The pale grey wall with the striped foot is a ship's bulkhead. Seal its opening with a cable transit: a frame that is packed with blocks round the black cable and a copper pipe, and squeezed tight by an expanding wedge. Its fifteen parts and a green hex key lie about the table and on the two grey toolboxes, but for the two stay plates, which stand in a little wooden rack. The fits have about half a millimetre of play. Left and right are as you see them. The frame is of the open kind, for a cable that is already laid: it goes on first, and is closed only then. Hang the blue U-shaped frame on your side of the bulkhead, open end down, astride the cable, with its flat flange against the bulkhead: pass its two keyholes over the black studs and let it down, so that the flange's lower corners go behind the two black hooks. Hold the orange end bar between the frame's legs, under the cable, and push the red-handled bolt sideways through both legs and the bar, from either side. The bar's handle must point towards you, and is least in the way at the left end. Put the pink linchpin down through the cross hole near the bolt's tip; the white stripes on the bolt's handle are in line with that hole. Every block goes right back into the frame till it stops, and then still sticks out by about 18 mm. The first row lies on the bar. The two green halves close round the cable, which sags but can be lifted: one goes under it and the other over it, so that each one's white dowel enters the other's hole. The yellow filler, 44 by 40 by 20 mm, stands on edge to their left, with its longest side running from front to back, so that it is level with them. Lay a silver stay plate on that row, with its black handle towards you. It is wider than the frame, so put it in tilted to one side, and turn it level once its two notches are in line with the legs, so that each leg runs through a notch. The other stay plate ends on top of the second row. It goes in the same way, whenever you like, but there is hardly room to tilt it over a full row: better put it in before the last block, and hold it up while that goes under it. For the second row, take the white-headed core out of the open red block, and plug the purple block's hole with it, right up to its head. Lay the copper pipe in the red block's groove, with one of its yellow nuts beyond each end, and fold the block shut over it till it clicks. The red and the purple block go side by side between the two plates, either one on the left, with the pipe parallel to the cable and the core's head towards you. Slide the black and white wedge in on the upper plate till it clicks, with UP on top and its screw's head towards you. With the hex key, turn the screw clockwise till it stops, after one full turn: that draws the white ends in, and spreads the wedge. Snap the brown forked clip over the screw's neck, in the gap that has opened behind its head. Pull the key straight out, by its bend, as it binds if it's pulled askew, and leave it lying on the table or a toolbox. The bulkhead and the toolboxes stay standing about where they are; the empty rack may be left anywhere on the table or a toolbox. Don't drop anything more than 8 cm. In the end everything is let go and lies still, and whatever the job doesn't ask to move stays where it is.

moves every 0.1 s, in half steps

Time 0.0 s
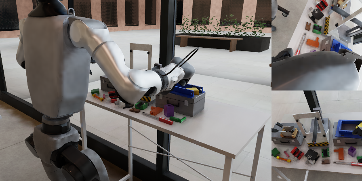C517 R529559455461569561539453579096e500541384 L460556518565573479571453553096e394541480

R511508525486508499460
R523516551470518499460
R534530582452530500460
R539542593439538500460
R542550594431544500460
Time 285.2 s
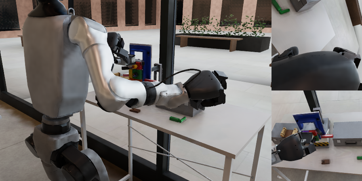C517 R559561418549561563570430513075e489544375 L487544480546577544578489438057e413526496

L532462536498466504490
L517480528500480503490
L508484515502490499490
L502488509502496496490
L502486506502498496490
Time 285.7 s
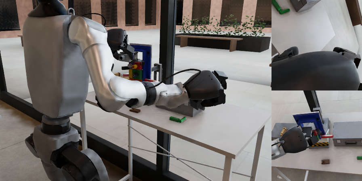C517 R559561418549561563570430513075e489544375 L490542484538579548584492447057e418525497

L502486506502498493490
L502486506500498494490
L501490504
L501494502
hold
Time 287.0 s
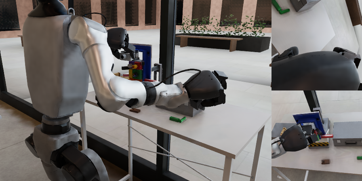C517 R559561418549561563570430513075e489544375 L491542485539579548585490448057e419525496

L507516508501500507490
L508512509
L511508509
L509506508
L509504508
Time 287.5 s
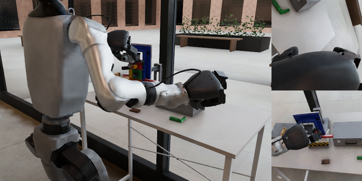C517 R559561418549561563570430513075e489544375 L493544487537579549585492448057e420525496

L509502511
L512502514
L511502512
L506502510500498500490
L504502510
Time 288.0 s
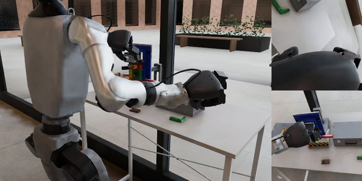C517 R559561418549561563570430513075e489544375 L494544488538579549585492447057e421525497

L505502509
L507502508
L500500500500500500490
hold
hold
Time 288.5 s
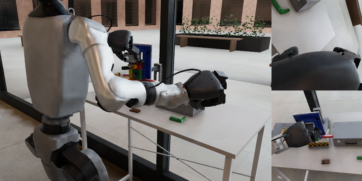C517 R559561418549561563570430513075e489544375 L494544488538579548584492447057e421525496

hold
hold
hold
L505502503497494500490
L512502505494488500490
L511502506494490500490
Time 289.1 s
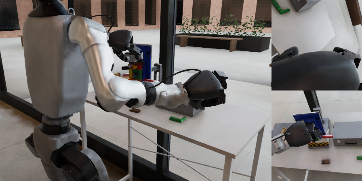C517 R559561418549561563570430513075e489544375 L495544488537579549586491450057e422525496

L508502503
L500500500500500500490
hold
hold
hold
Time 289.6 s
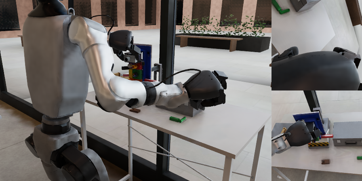C517 R559561418549561563570430513075e489544375 L495544489536580549587491451058e422526496

hold
L498498504493502501490
L497498508484504503490
L501498507486504502490
L505500503491502502490
L504500505
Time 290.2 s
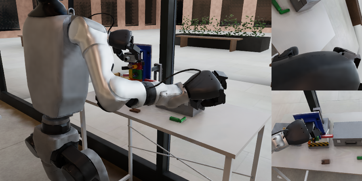C517 R559561418549561563570430513076e489544375 L495544489536583543586489449057e422525497

L504498507
L508498512
L512498516
L500500500500500500490
L500500500500500500490
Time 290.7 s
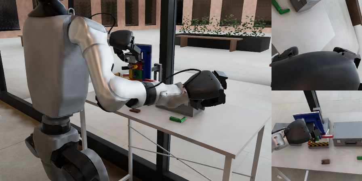C517 R559561418549561563570430513076e489544375 L496544489536583542585490448058e422524497

hold
hold
hold
L501498504497500503490
L501498504493500504490
L501496504488502505490
